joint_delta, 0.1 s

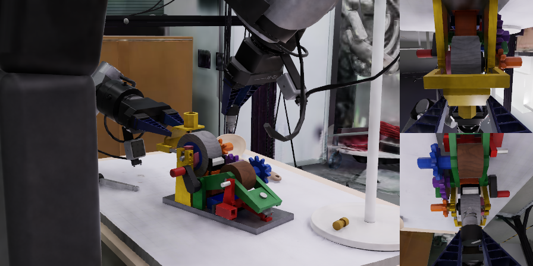R joints -43 -36 39 -101 -74 80 37, 296 -1 204, -13 47 -87, -96 -28 -1, 26. L joints 0 42 -24 -71 138 65 38, 253 137 141, 28 -92 -26, 96 29 0, 50. Camera -261 -909 385, 47 86 -21, 88 -48 0

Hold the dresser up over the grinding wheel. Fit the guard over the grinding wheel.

R500500500500500500500474 L502496500493498490500459
